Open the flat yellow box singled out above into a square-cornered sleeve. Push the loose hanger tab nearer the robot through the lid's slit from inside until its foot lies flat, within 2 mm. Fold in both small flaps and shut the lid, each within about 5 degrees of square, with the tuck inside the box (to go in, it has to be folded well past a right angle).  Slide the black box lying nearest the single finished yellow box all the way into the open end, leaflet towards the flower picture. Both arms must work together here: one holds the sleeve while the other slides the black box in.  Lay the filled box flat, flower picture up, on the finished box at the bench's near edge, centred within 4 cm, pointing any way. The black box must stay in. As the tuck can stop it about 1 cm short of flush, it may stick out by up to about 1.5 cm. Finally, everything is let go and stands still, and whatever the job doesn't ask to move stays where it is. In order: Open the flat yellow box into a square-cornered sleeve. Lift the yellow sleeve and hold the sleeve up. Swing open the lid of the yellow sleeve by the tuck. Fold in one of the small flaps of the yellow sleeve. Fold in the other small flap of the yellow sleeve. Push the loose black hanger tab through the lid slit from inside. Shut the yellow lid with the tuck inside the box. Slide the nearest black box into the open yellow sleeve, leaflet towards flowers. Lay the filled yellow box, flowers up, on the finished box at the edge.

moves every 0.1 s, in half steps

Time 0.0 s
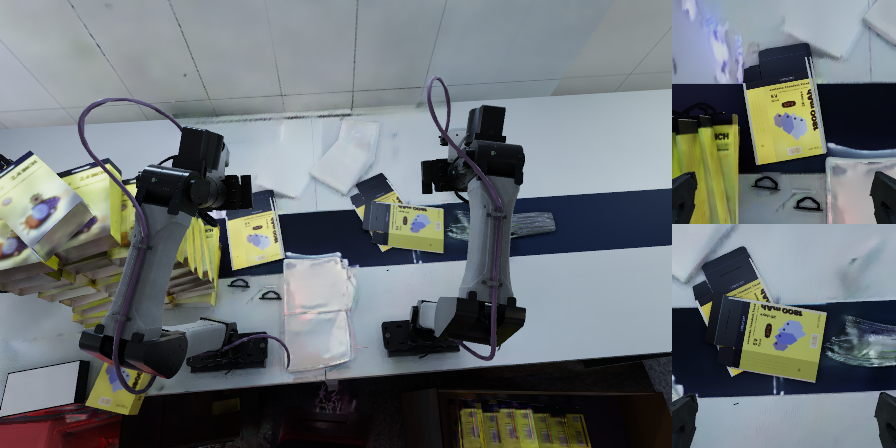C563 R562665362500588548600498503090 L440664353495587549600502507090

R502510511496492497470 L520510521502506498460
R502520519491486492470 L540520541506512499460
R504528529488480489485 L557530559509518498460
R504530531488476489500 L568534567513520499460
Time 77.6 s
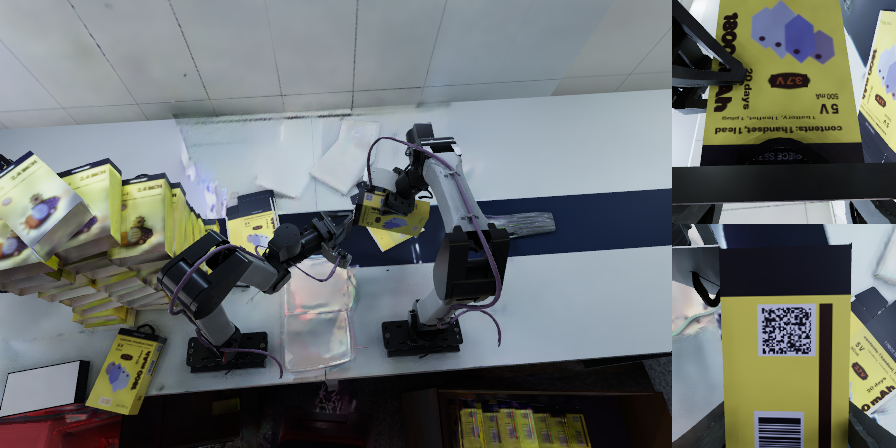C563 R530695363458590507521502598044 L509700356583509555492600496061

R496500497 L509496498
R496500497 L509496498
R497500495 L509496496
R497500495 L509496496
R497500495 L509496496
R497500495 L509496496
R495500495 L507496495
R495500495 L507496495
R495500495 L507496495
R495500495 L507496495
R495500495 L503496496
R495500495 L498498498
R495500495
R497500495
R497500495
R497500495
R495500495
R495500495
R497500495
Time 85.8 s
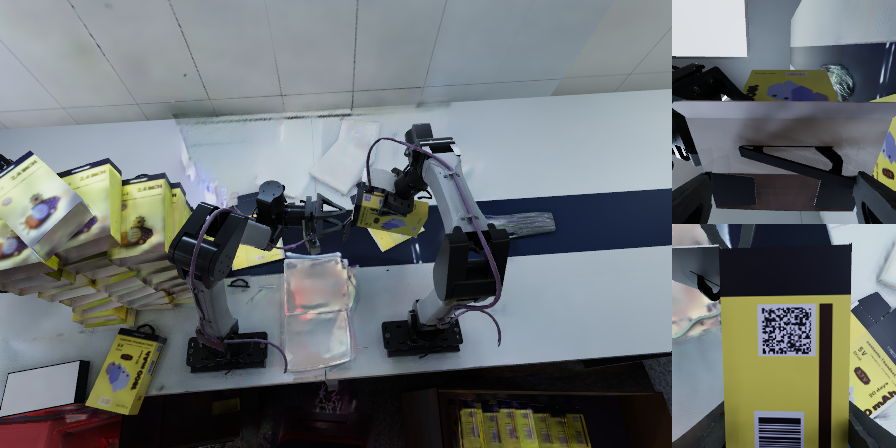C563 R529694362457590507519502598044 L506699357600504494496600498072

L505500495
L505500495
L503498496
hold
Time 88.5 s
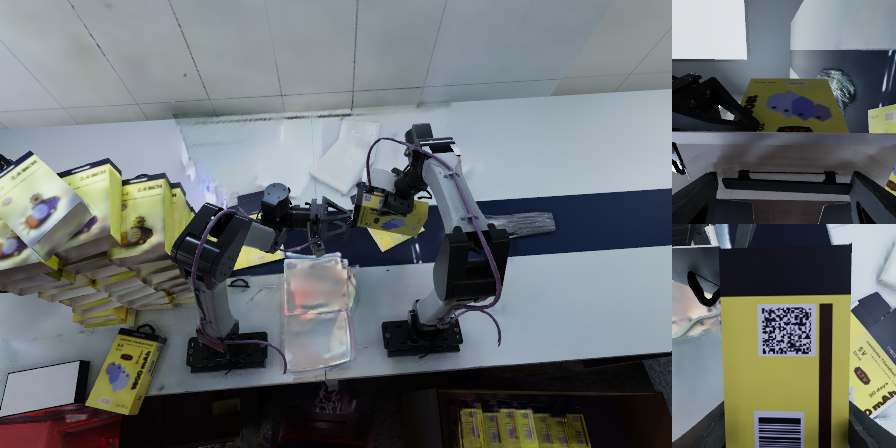C563 R529694362457590507519502598044 L509699355600504493496600498067

hold
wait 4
L500500498500500500505
L500500500500500500505
hold
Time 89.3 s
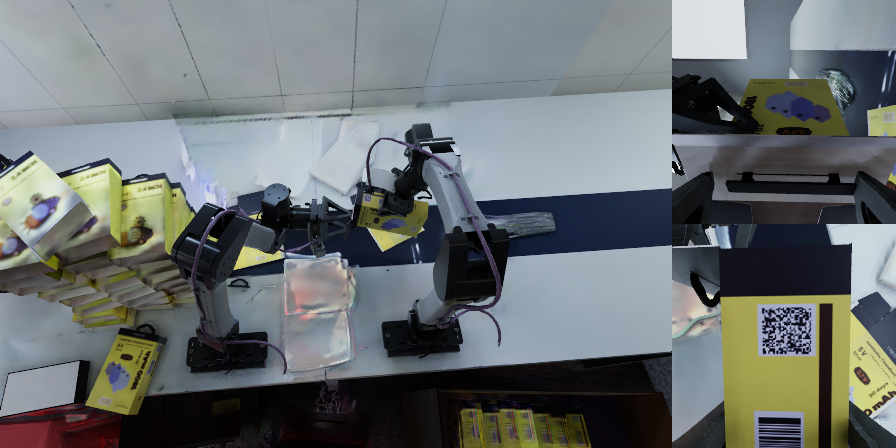C563 R529694362457590507519502598044 L509699355600504493495600497072

hold
hold
hold
L500500500500500500513
L500498500500500500513
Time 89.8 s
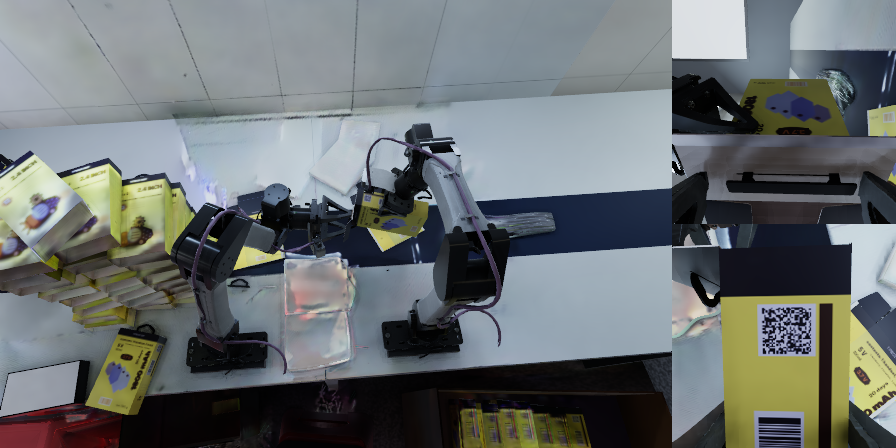C563 R529694362457590507519502598044 L509699355600504493495600497081

L500498500500500500507
hold
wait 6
L494500501502502502500
L487500501502504502500
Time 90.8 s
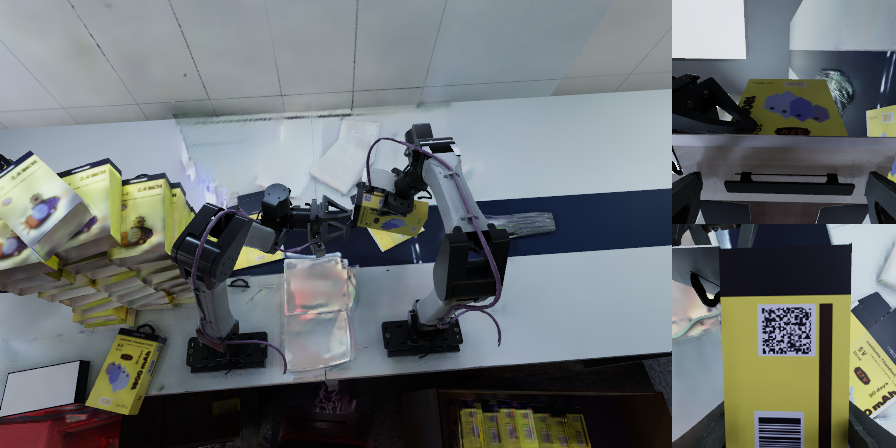C563 R529694362457590507519502598044 L509700355600505493495600497084

L485500501502506502500
L484494499504510503500
L479490502505510503500
L481484502506510501500
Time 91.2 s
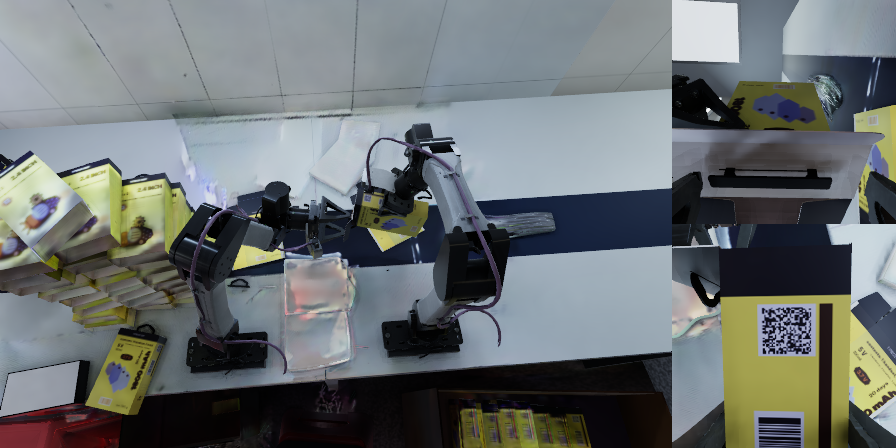C563 R529694362457590506519502598044 L508701355599508491492600495084

L485484501506508499500
L490486498506506499500
L494486499505506497500
L494482501507504497500
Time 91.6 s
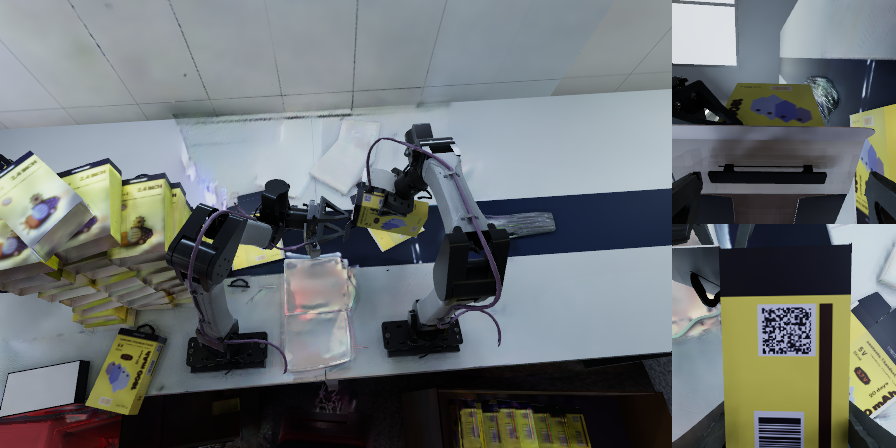C563 R529694362457590506519502598044 L507702355599509489490599495084

L494480501507504495500
L494482501507504495500
L495482503507504497500
L498486502507502497500
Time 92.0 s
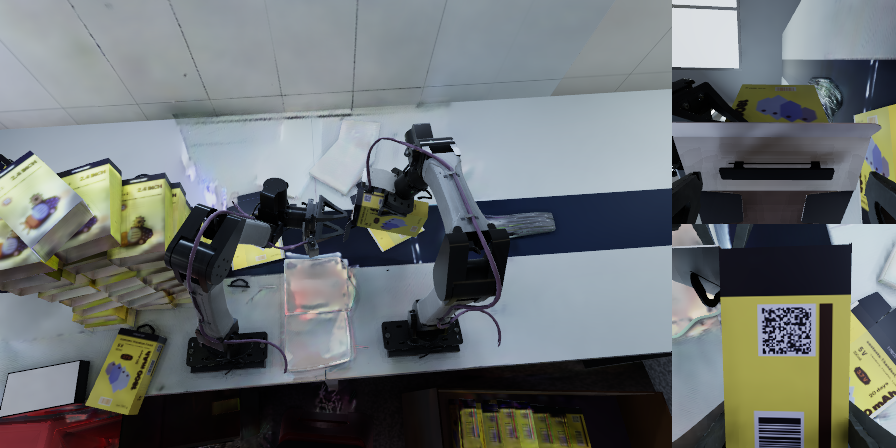C563 R529694362457590506519502598044 L506700355599508488492600497084

L500492500
hold
hold
hold
hold
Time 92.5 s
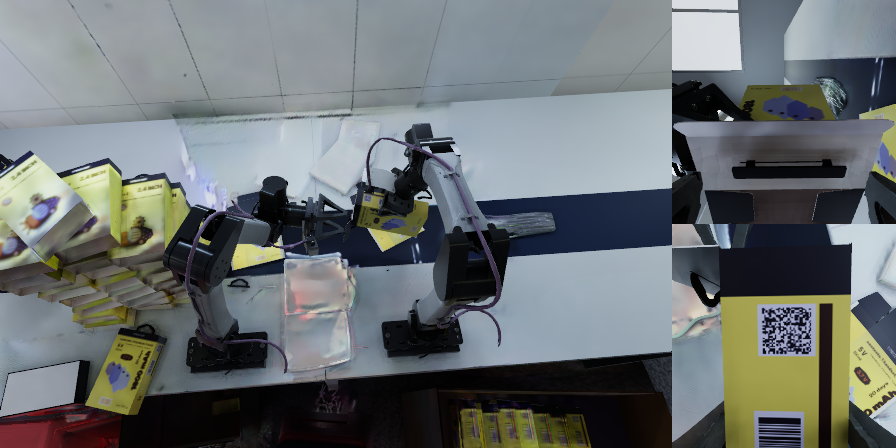C563 R529694362457590506519502598044 L506699355599507488492600499084

hold
L500504500
L500504500
L500506500
L500506500
L500506498
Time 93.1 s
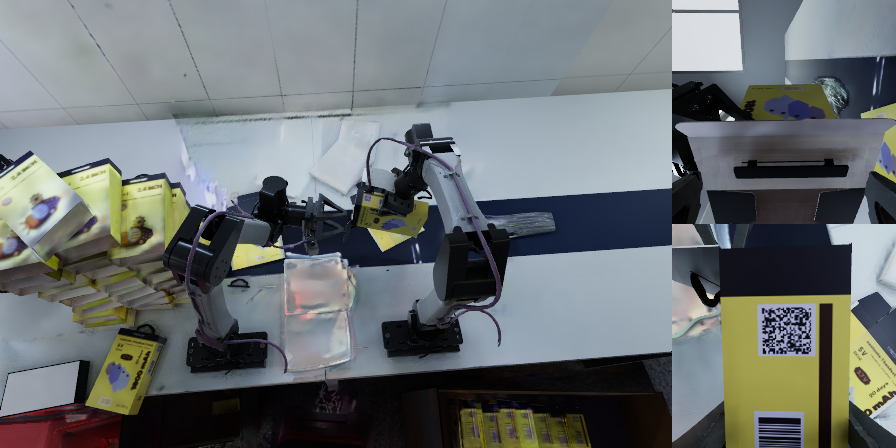C563 R529694362457590506519502598044 L506699355599507488493600499084

L500506500498500502460
L500504500498500502460
L500504500498500502474
L500504500498500502494
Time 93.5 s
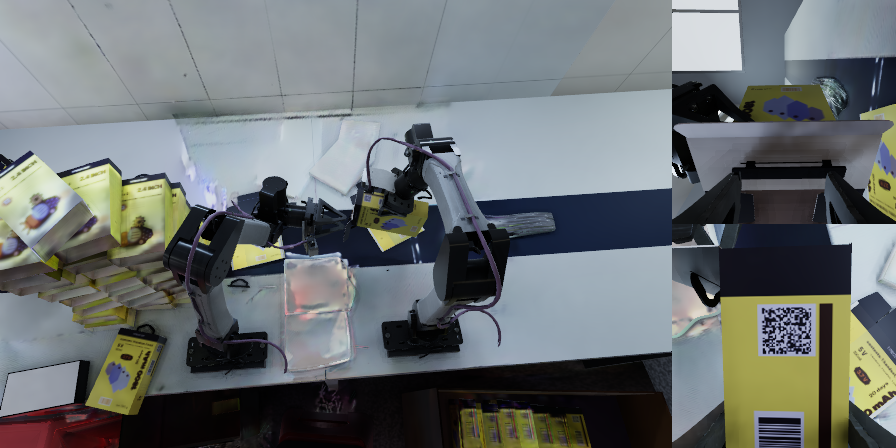C563 R529694362457590506519502598044 L506699355599507488492600499043

hold
hold
hold
hold
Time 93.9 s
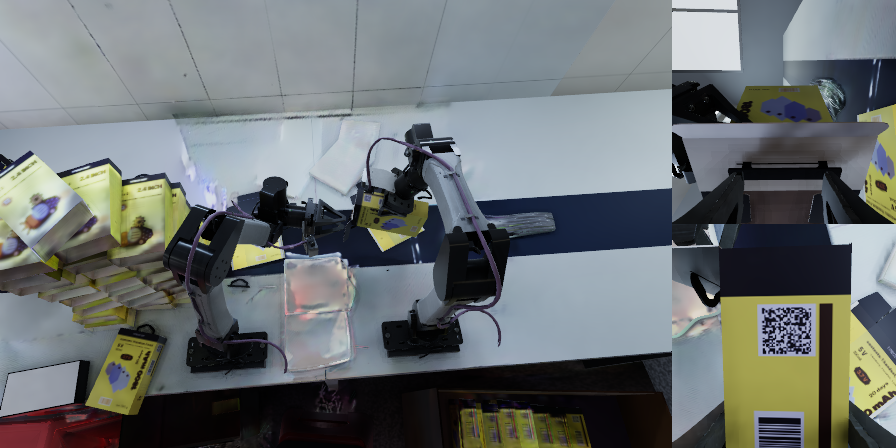C563 R529694362457590506519502598044 L506700355599508488492600498040

L504500501
L508500500
L513500499
L514500501
L516502501
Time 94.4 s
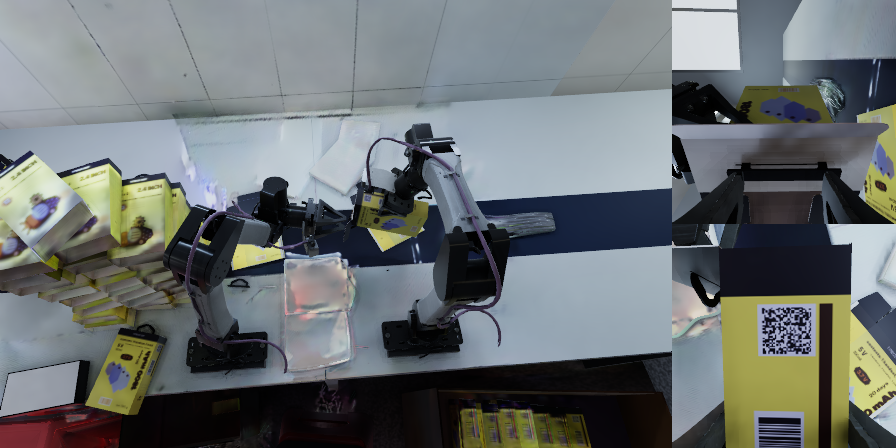C563 R529694362457590506519502598044 L506700355599508488492600498040

L518502500498498500500
L520502502
L518500502
L514500503
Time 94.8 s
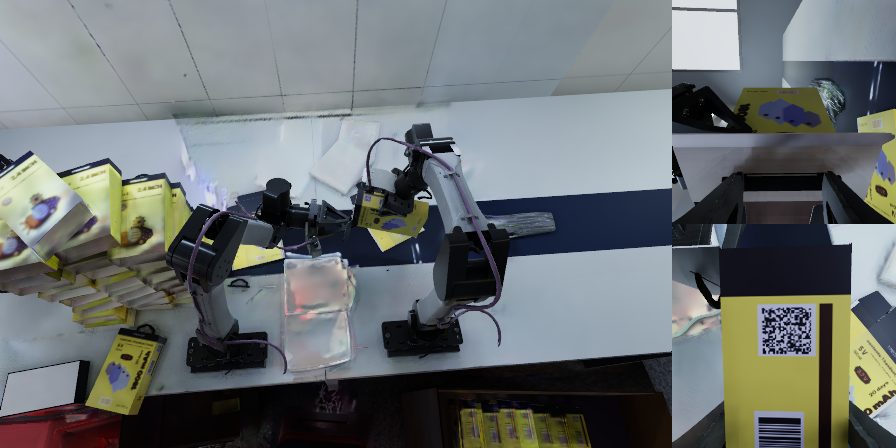C563 R529694362457590506519502598044 L508700354599508488492600497040

L512500502
L509502504
L507502504
L507500504
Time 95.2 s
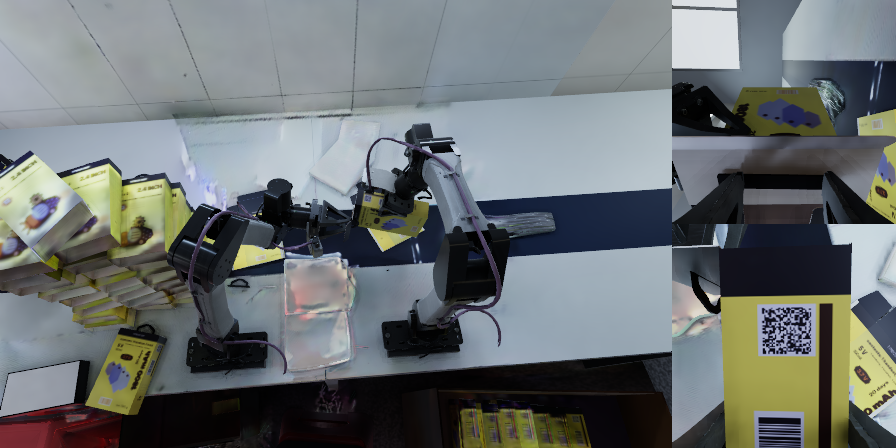C563 R529694362457590506519502598044 L509700354599508488492600497040

L506498501
L504498503
L502498502
hold
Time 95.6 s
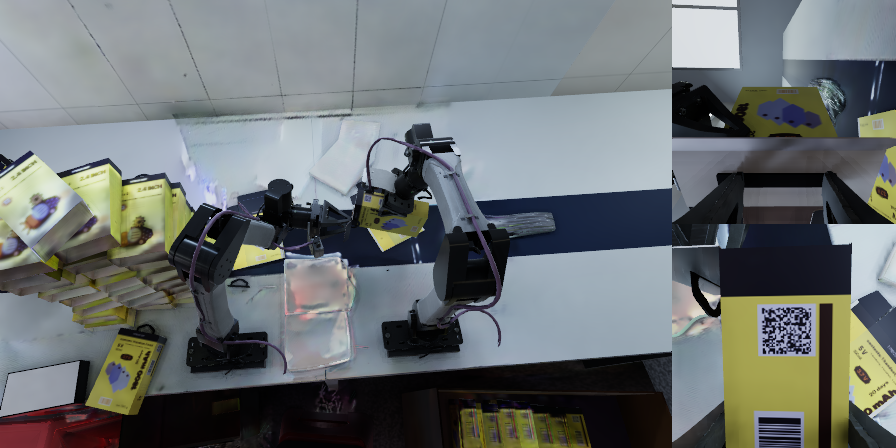C563 R529694362457590506519502598044 L509700355599508488492600497040

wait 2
L480496498500498498500
L458494495502496498500
L450492477
L447488458502496498500
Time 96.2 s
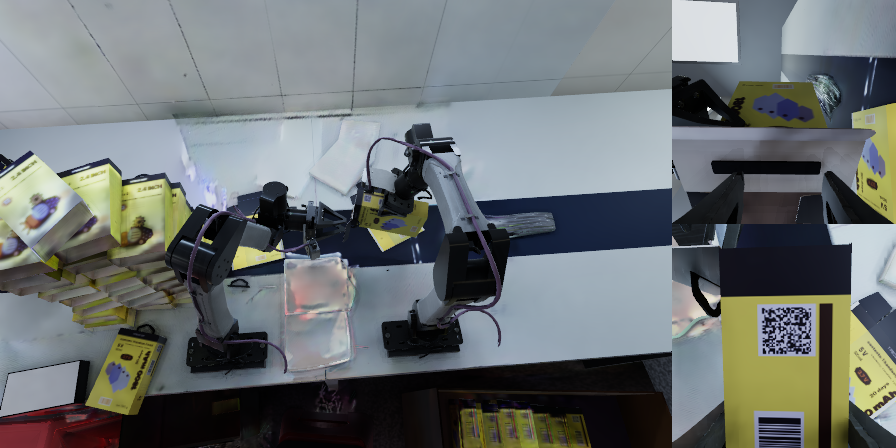C563 R529694362457590506519502598044 L505701354599508492491600495040

L460482438504498499528
L470482428505498497528
L488486432507496497515
L503488439507494497500
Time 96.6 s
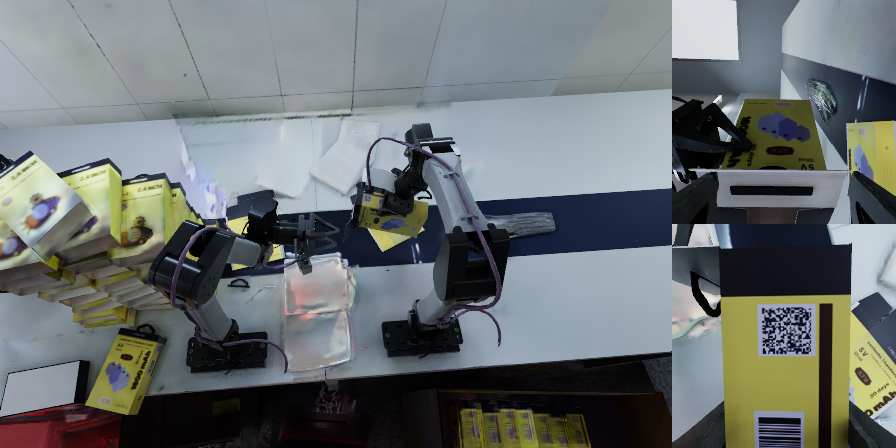C563 R529694362457590506519502598044 L501701343599508494491600495067

L523488460507496497500
L529488478505496497500
L530490492504496499500
L521496496
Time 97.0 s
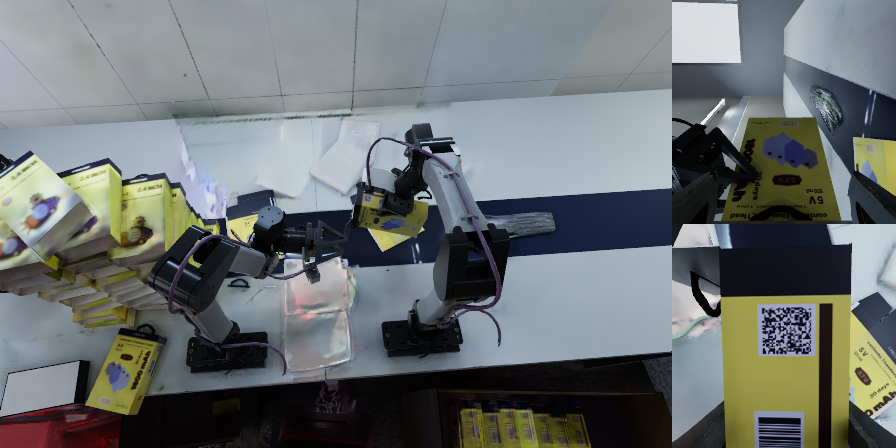C563 R529694362457590506519502598044 L507699338599508494492600497067

L516500503
L514500509
L514500511
L516498510
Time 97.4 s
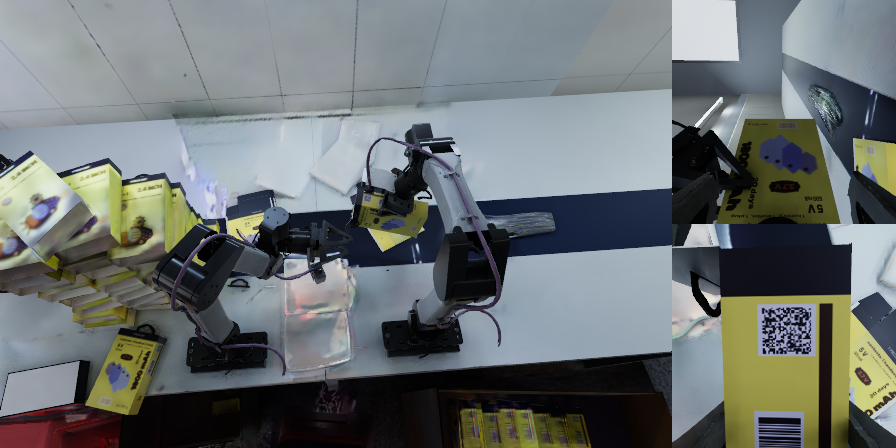C563 R529694362457590506519502598044 L509700339600508495492600497067

L517498508
L515496507
L509496506
L503496505
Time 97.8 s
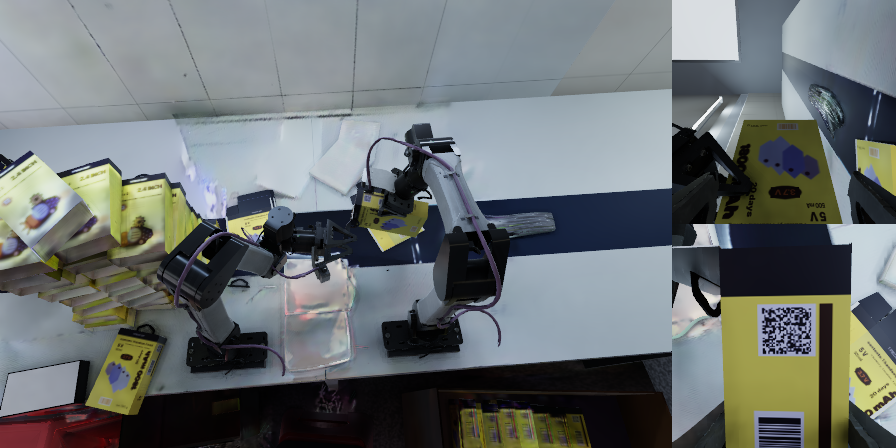C563 R529694362457590506519502598044 L512700340600508495492600497067

L499496504
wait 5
L497498505
L494498509500504498500
L492498511
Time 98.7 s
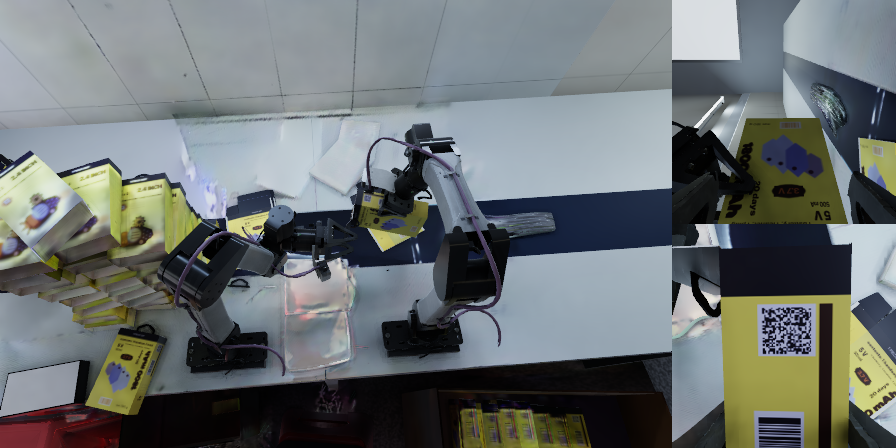C563 R529694362457590506519502598044 L512700341600508495492600498067

L489500512498508500500
L488500510498508500500
L488502508498510500500
L486506507498508502500
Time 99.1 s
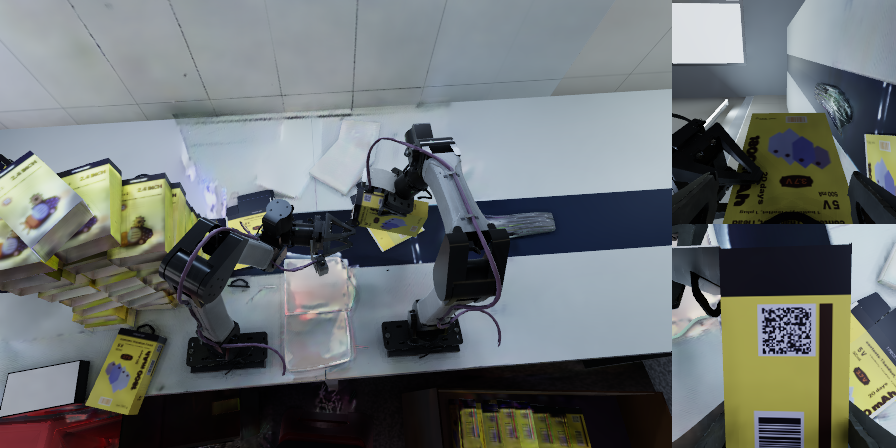C563 R529694363457590507519502598044 L511698343600506493494600499067

L486508507498510502500
L486508507498510502500
L488510508495512503500
L489510506495514503500
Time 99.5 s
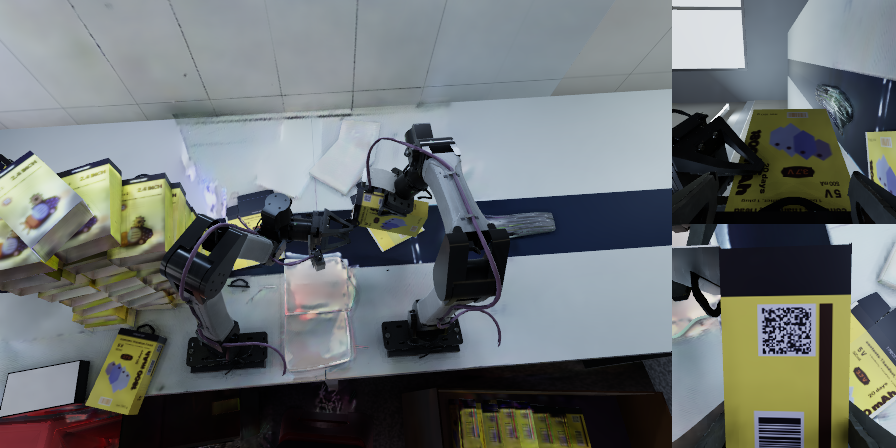C563 R529694363457590507519502598044 L510698346599506490494600499067

L489510506495516503500
L491512504493518503500
L495514503493518503500
L500516502493518503500
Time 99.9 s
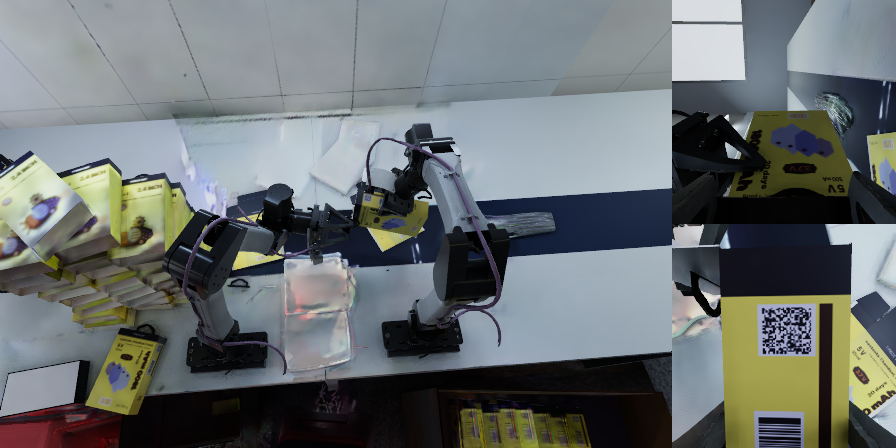C563 R529694363457590507519502598044 L510698348598506483494600499067

L502514502493514503500
L498512502493510503500
L496512501495504503500
R496500497 L494512501
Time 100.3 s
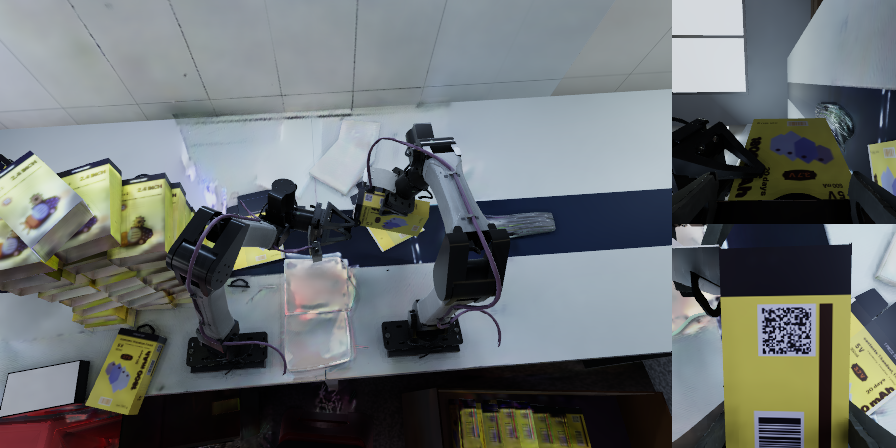C563 R530695363458590507520501598044 L511698348597506478494600500067

R496500497 L494512501
R496500497 L494510501
R496500497 L494510501
L496508501
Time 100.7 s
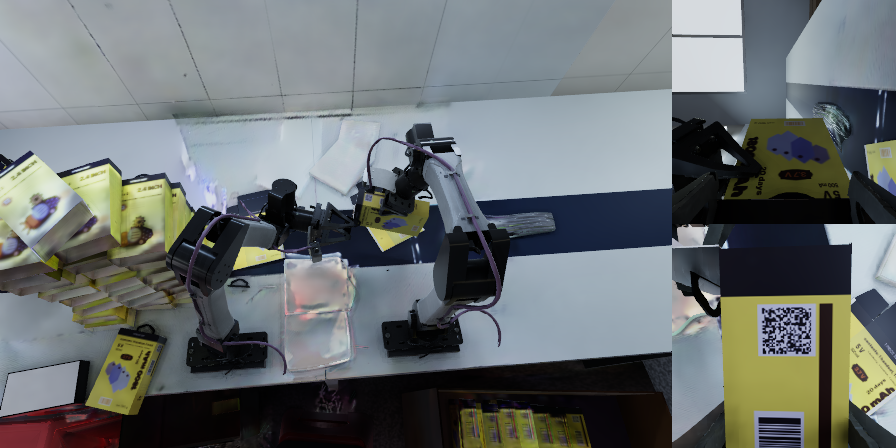C563 R530695363458590507520502598044 L510699348597507477493600499067

L498506502
L498504500
hold
hold
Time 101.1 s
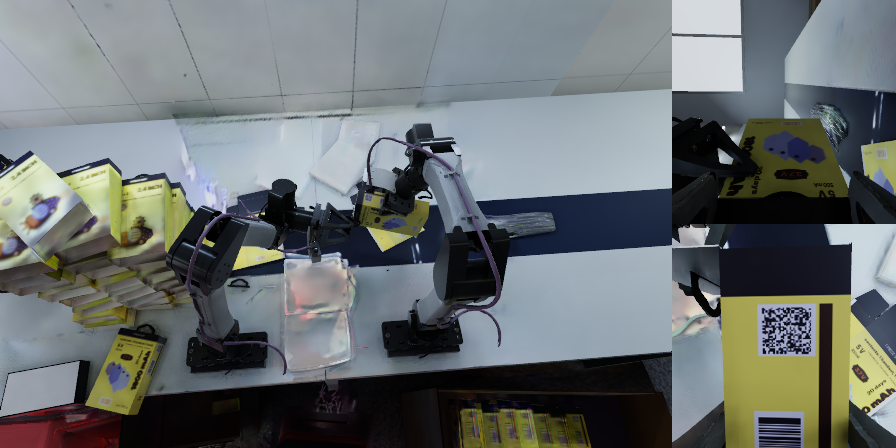C563 R529695363457590507520502598044 L510699348597507477492600498067

hold
L500500502498502498500
L502502502498506498500
L502500502499508496500
L501496504499508496500
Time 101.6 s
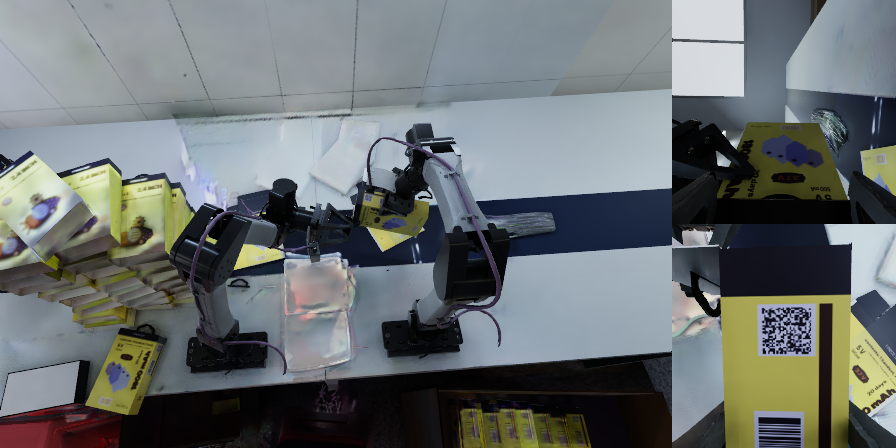C563 R529694363457590507520502598044 L510700348596505474494600497067

L501496504501506496500
L503496507501506496500
L503496507
L501496506
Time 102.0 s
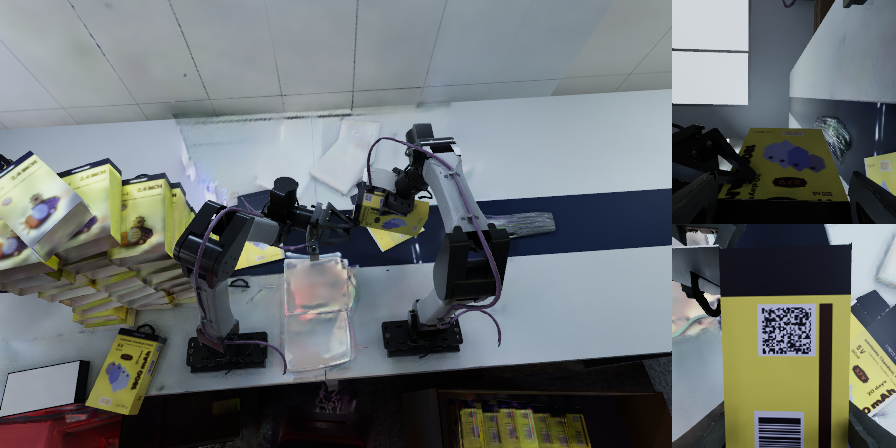C563 R529694363457590507520502598044 L510700348595504470495600497067

L501496506
L503496507
L503496507
L503496507
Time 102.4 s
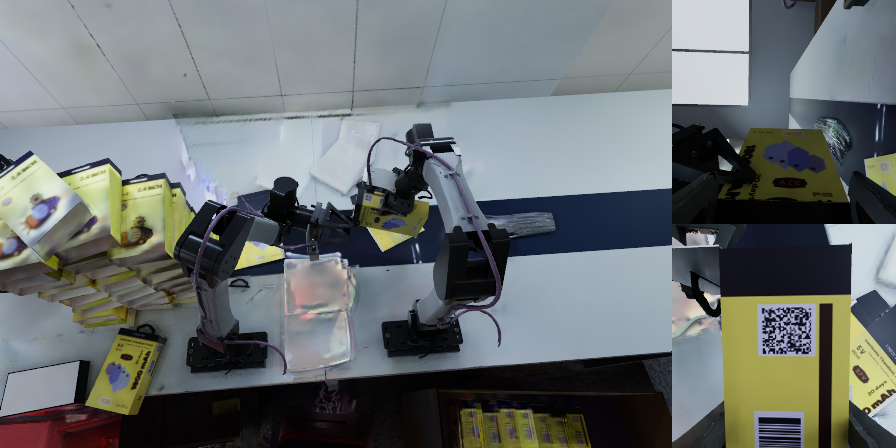C563 R529694363457590507520502598044 L510700348595503470495600496067

L503498505
L501498504
L501496504
L501498504
